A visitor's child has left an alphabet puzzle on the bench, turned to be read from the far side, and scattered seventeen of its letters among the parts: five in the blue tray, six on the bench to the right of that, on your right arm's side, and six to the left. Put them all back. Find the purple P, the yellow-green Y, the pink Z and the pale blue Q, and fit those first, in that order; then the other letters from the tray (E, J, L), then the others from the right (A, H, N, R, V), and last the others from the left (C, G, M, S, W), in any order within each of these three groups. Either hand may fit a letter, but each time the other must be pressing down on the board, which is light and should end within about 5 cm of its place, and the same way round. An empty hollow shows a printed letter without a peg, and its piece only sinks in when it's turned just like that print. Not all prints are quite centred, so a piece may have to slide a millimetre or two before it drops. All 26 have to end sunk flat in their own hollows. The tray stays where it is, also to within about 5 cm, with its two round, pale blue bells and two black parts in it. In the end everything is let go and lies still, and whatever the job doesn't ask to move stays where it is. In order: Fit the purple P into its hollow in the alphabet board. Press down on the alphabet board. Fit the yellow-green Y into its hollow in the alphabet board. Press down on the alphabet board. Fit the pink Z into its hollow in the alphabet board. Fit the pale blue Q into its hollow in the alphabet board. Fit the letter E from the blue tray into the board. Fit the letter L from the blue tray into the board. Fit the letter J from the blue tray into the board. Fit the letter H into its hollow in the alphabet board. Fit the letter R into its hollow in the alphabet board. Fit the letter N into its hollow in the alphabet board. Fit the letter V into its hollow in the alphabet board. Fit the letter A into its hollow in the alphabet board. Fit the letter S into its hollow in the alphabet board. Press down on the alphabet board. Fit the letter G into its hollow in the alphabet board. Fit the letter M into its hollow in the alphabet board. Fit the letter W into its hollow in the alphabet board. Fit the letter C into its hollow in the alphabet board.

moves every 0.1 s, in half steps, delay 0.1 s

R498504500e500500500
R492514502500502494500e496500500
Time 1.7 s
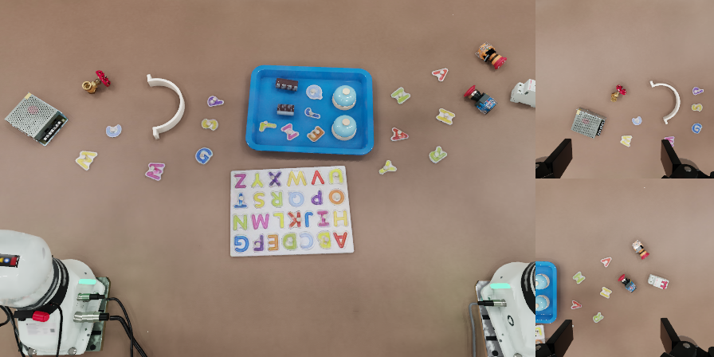C569 R633643422502600502600498501090e636590303 L384638429498600500598502481090e377591313

R484532504500504488500e492500500
R472550508502506478500e488500500
R458570515505508470500e482500500
R442586515509506464500e476500498
R426596513515504458500e474500496
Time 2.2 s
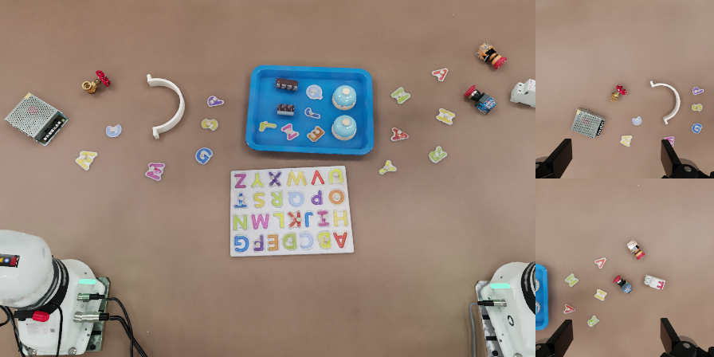C569 R627653423516599503599484498090e634591304 L384638429498600500598502481090e377591313

R412602509521500456500e470500495
R394606504527496456500e468500491
R376610496533488457500e466500489
R356612486539480461500e466500485
R333616471543470467500e464500483
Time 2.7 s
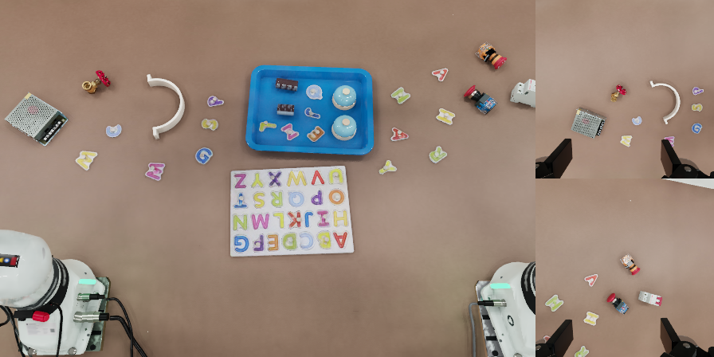C569 R603674424541589522591458499090e627591303 L384638429498600500598502481090e377591313

R313618449546460475500e464500479
R297624421546452483500e466498475
R286628388542444493500e468498471
R285634352536436503500e469498469
R356592384524454506500e484498474
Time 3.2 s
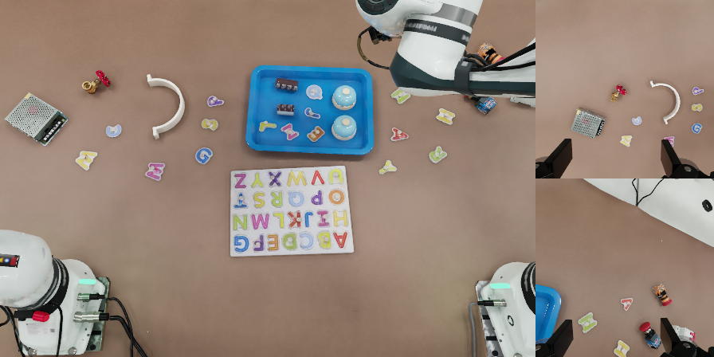C569 R566697410537575555585449514090e621592301 L384638429498600500598502481090e377591313

R368596360516452510500e486496472
R371600334510446514500e486498472
R364622284504436518500e481498468
R409596323502454514500e488498474
R431600301494454514500e488498472
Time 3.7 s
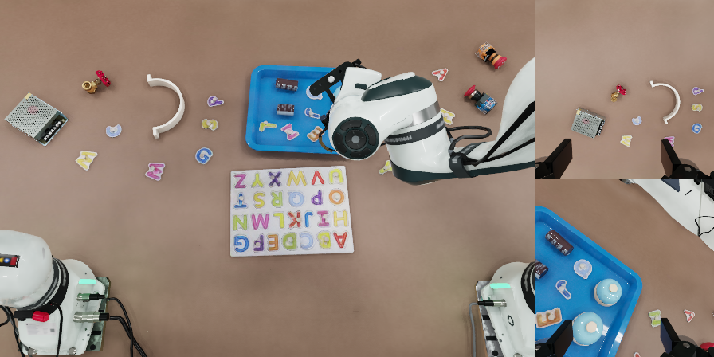C569 R539719376509574567579454541090e616592297 L384638429498600500598502481090e377591313

R448598289488450514500e490498472
R466608259482446514500e489498470
R496612244478448508500e487498470
R524600258476454504500e489498470
R540582289476460502500e494498474
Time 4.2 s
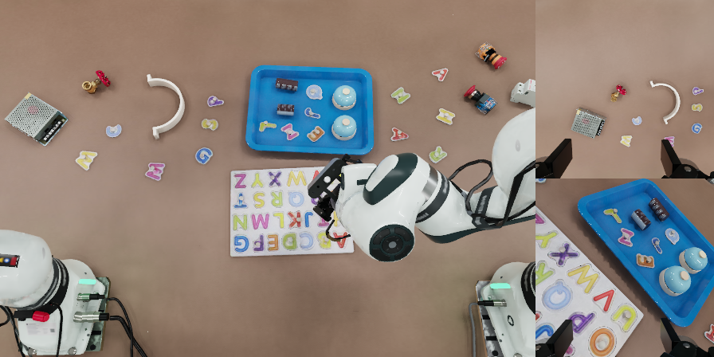C569 R534741329482581555561466571090e612592292 L384638429498600500598502481090e377591313

R549562329478468500500e498498478
R546544373482476500500e500498482
R535528415488484500500e502498488
R519512454494492502500e504498492
R510502478
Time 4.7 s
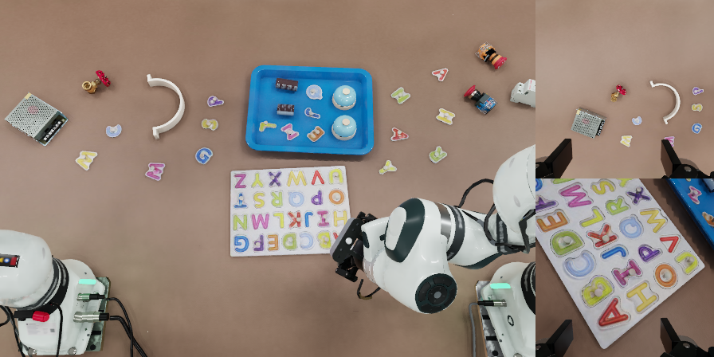C569 R540748309476586544551472582090e611592289 L384638429498600500598502481090e377591313

R502498488
R502498492
R502498494
R502498494
R504498494
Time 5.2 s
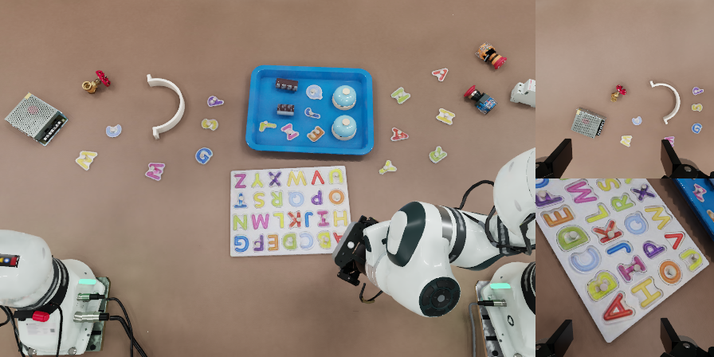C569 R540749308475586544550473582090e611592289 L384638429498600500598502481090e377591313

R504498496
R502496500
R502496502
R500496502
R500496502
R500496502
R500496502
R500496502 L504508504500504500500e500500502
R500496502 L516528514500512500500e504504508
R500496502 L536560527500526502500e508508518
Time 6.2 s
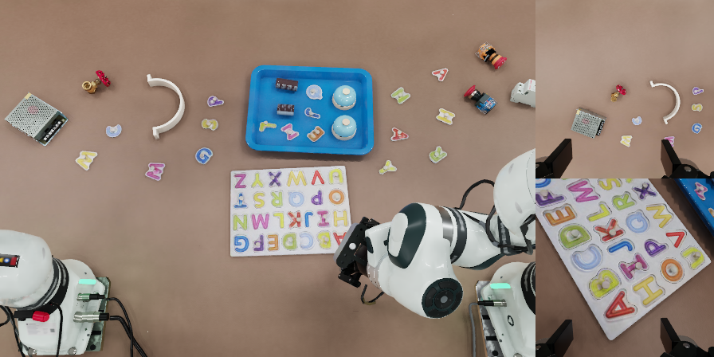C569 R541749308475586544551473582090e611592289 L384639430498600500598501481090e377592314

R500496502 L559598541500544502500e514512528
L583638551498562504500e521516538
L605670550498576506500e527522544
L621696544498588506500e533526549
L633716530500598506500e537528549
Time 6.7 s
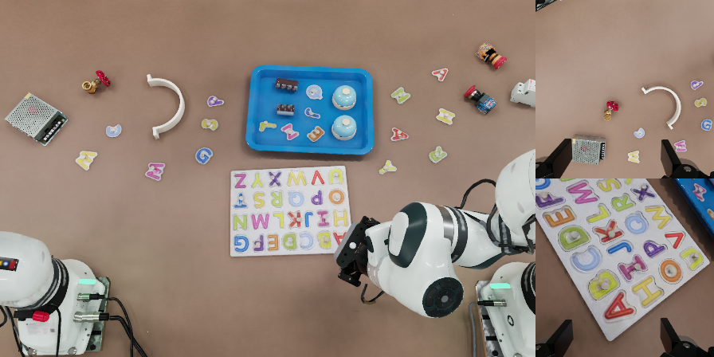C569 R541748308475586544551473582090e611592289 L401663438499600500585501447090e381595320

L640726510500606506500e543532547
L644732486500610506500e547534545
L643732462500612506500e549536541
L641726442500612504500e551536539
L633714424498610502500e551538533
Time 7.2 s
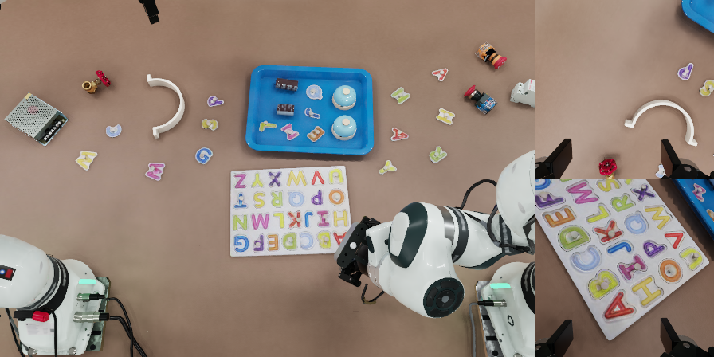C569 R541748308475586544551473582090e611592289 L430709436498600500532501405090e390602330

L619696410498606500500e550536529
L602674404500598500500e546534523
L586648405502588498500e540528515
L569618411502576498500e534522509
L547586425502560498500e526516506
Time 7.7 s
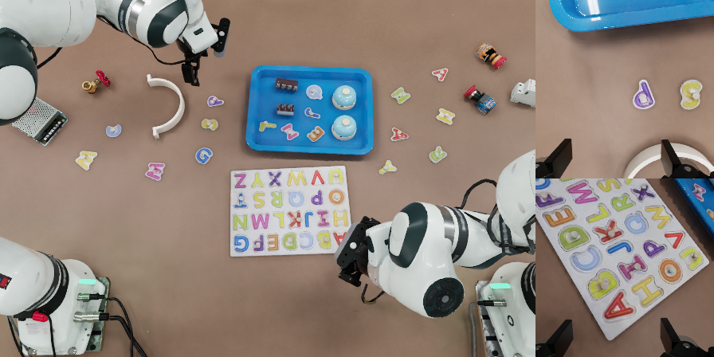C569 R541748308475586544551473582090e611592289 L454746417500600499469499405090e399610336

L525552450502542500500e516508500
L510522474502526500500e506500496
L498502492504516502500
L494494500504510502500
L494494500504506502500
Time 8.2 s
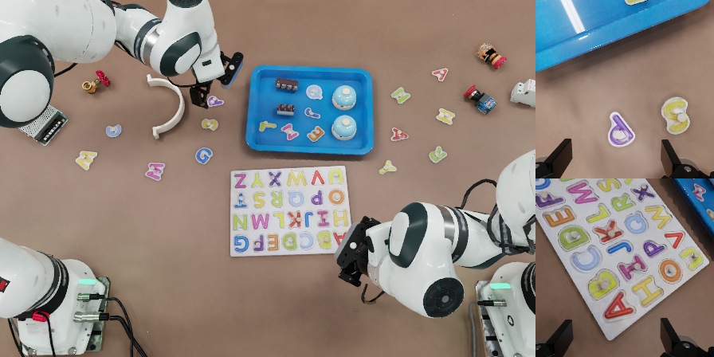C569 R541748308475586544551473582090e611592289 L456751412501600499458499409090e401612337

L494494500502506500500
L494494500502506500500
L494494500
L494494498
L494494498
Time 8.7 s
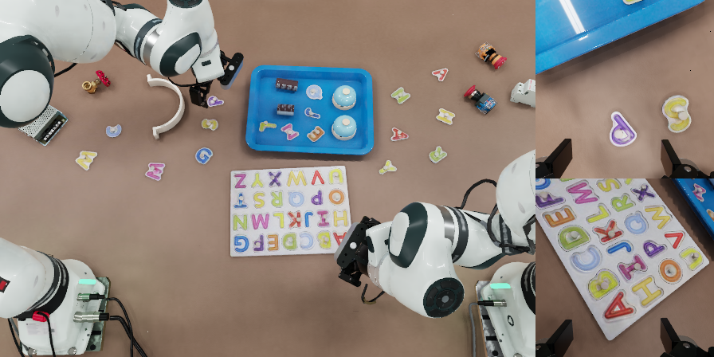C569 R541748308475586544551473582090e611592289 L456751412501600499456500410090e401612337

L494494498
L494494498
L496494498
hold
hold
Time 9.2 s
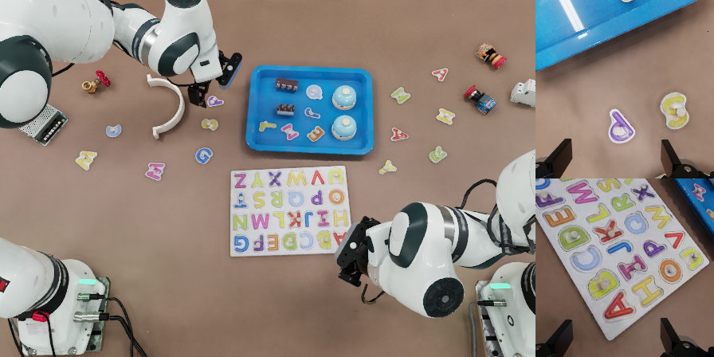C569 R541748308475586544551473582090e611592289 L456750412500600500455500411090e401611336

hold
hold
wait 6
R500500500500500500460 L502502502500500500460
R500500500500500500460 L502504504500500500460
R500500500500500500460 L502506504500500500460
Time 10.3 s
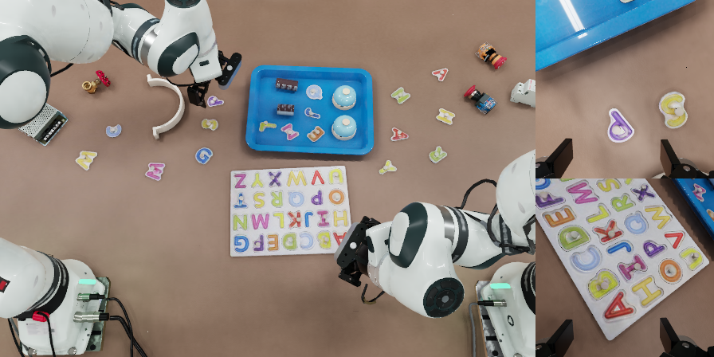C569 R541748308475586544551473582073e611592289 L456750412500600500455500411071e401611336

R500500500500500500460 L502508504500500500466
R500500500500500500460 L502514504500500500482
R500500500500500500460 L502520504500500500488
R500500500500500500463 L502528504
R500500500500500500479 L502534504
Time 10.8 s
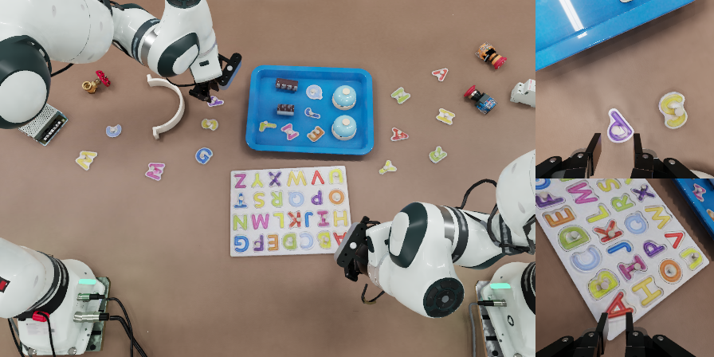C569 R541748308475586544551473582005e611592289 L455751412500600499455500411037e401611337

R500512502500500500491 L504538506
R502524506 L504538506
R502532504 L504532506
R502540502 L504524508
R498540500 L504516508
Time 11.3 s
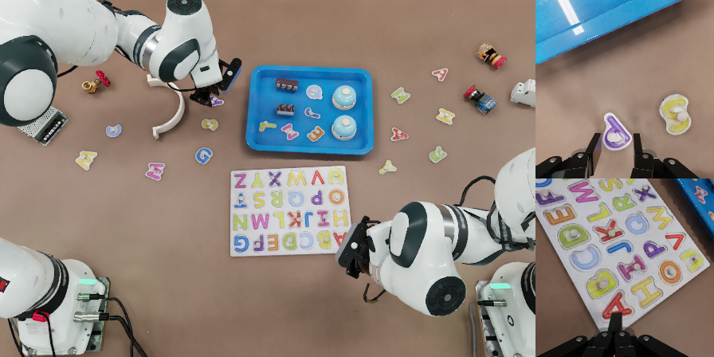C569 R542750308474586543548473583000e610592290 L455756411501600499455499411037e402613338

R494538500 L506512510
R490534504 L506510510
R490530504500506502500 L506510510
R492526504500506502500 L506510510
R492524504500506502500 L506510508
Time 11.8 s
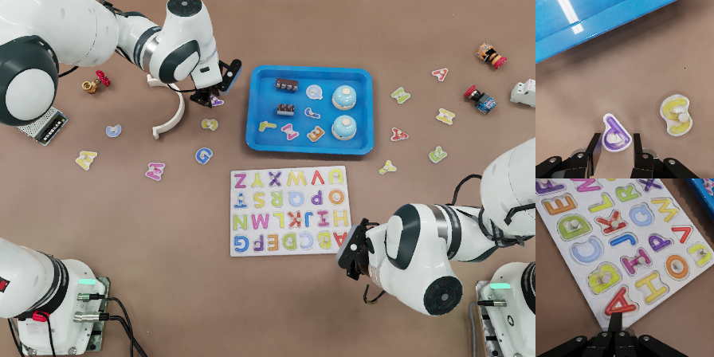C569 R542753308474587542548473584000e607594292 L455756411501600499455500411037e402613339

R494522506500506502500 L506508508
R494520506502506502500 L506506508
R494518506502506502500 L504502506
R494516506502506502500 L504500502
R492516504502506502500 L502498500500498502464
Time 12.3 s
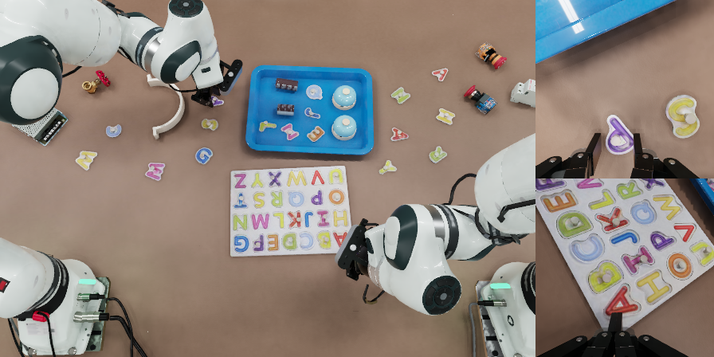C569 R542755308474587542548473584000e605595293 L456757413501600500455500411036e402615339

R492516504500508502500 L500498498500498502464
R494516502500506502500 L498496496500498502466
R496514500 L498498496500498500483
R498510498 L498470494500490500492
R498504498 L500442492500484500492
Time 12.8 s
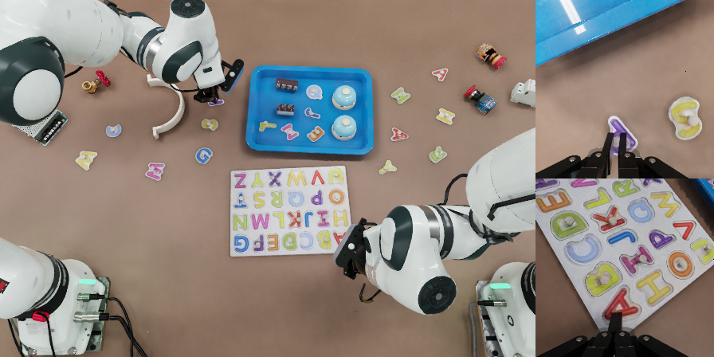C569 R541757309475587543551474582000e603596294 L456757413500600500456500410009e403614338

R500502496 L514420478500476500492
R502502496 L525406460498470500492
R502504496 L533404445498468500492
R502504496 L543424427496466500492
R502504496 L547444413496464498492
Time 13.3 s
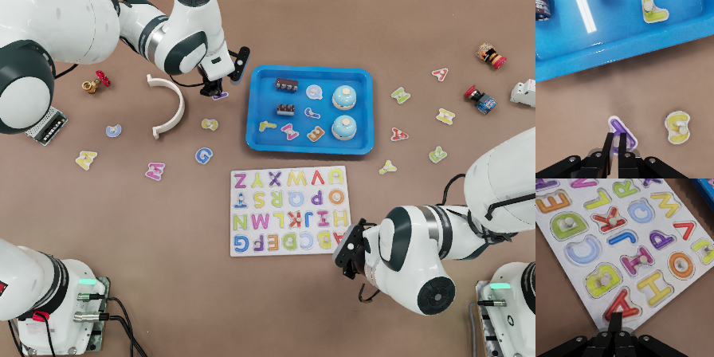C569 R541757309474586544551474582000e603596294 L462744410499600502472502404009e403609333

R504506496 L546462407496464498492
R504506496 L548476405496464496492
R504506496 L548482405496464496492
R504508496 L546484407496464496492
R504508496 L548484409496464496492
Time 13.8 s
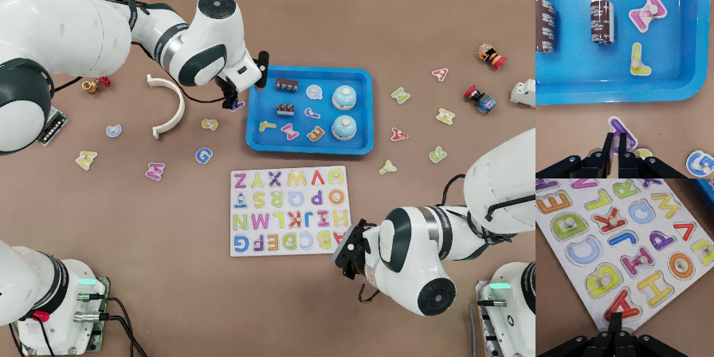C569 R540757309474586544551474582000e603596294 L474741396499600502494502400009e407606326

R506510496 L548486409496464496492
R506510496 L549486411496464496492
R506512496 L549488411496464496492
R506514496 L551488411496462496492
R508514496 L549488413496464496492
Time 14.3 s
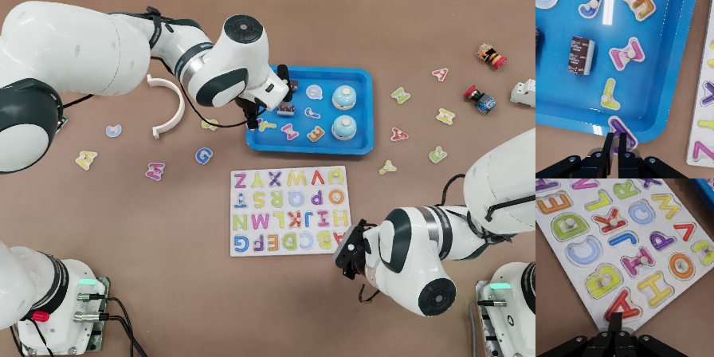C569 R540757309473586544551474582000e603596294 L487741383499600502516502401009e412605321

R508516496 L549488411496464496492
R508518496 L549488413494464496492
R510520494 L549488415494464496492
R510522494 L551488417494464498492
R512524494 L553488419496462498492
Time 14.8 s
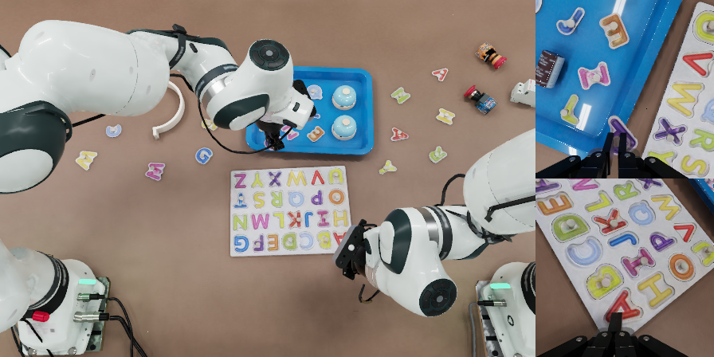C569 R540757309473585544551474582000e603596294 L499740367499600502539502408009e416605316

R512526494 L555488421496464498492
R512526494 L559490421494464498492
R514526494 L561494423494464498492
R514526494498500494500 L561496425494464498492
R514526494498500494500 L565504427494464498492
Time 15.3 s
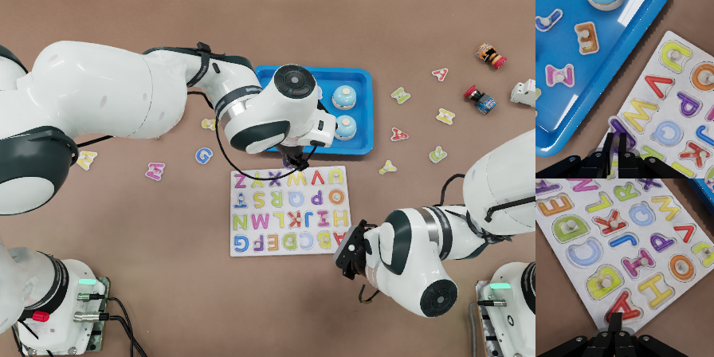C569 R540757309472585544551474582000e602596294 L509739354500600503557502418009e420605311

R514526494498502494500 L567510425494462500492
R514526494498502494500 L567514427492464500492
R514526494496502494500 L557534437492466500492
R514526494496502494500 L547546451492472500492
R514526494496502494500 L535554465494476500492
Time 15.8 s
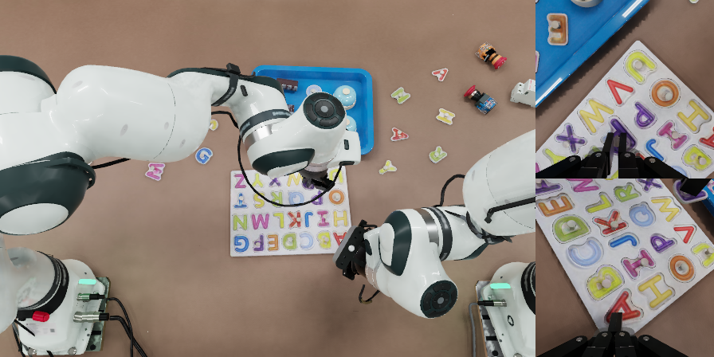C569 R540757309472585545551473582000e602596294 L520742341499600503574502432009e427609307

R514526494496502494500 L526546478494480498492
R514526494496502494500 L520540486494484496492
R514526494496502494500 L516534492494486496492
R514526494496502494500 L512528494494488496492
R514526494496502494500 L510526494494490496492
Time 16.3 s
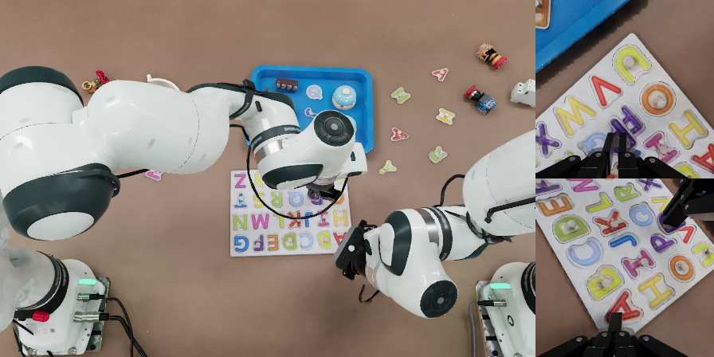C569 R540757309472585545551473582000e602596294 L522749339498600502579503438009e431613307

R514526494496502494500 L510522494494492496492
R514526494496502494500 L510520492496494496492
R514526494496502494500 L510520492496494496492
R514526494496502494500 L510520492496496496492
R514526494496502494500 L508518492496496496492
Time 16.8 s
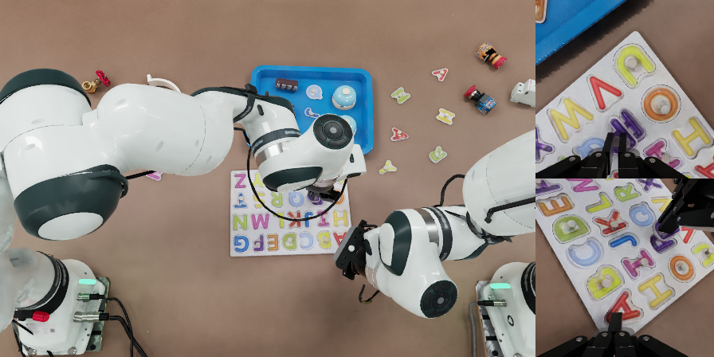C569 R540757309472585545551473582000e602596294 L522753339499600502580502440009e433615308

R514526494496502494500 L508514494494496496492
R514526494496502494500 L508508494494496498492
R514526494496502494500 L508504496494498498492
R514526494496502494500 L508502494496498498492
R514526494496502494500 L506502494494498498492
